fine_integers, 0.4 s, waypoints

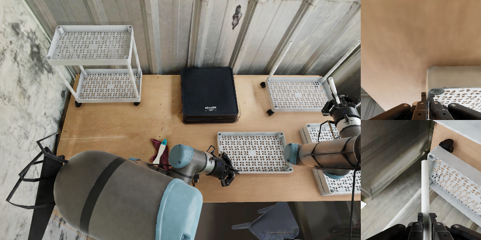R 590 -608 164, 90 -29 -32, 1 77 -64, 12. L 330 -189 26, -2 -74 -67, 100 -3 0, 4. Camera 117 55 891, 47 -4 -88, -4 -100 2
58986,-60769,16393,-4260,19173,-7059,1222,33029,-18886,2577,17636,17020,-7747,412

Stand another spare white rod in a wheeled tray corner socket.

59452,-60955,15555,-4205,19106,-7064,0,33038,-18901,2601,17636,16996,-7739,0
